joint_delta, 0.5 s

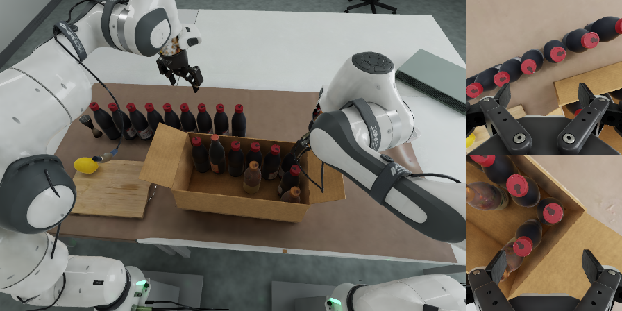R joints 17 -27 9 -132 5 112 -12, 392 -195 269, 10 7 -99, 60 -80 1, 88. L joints -1 8 -22 -88 2 101 0, 598 214 310, 8 -4 -100, -36 -93 0, 88. Camera -7 -3 871, 52 5 -85, 7 -100 -1

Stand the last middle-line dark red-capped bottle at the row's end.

R539461505394529594450500 L536454539459480461448501
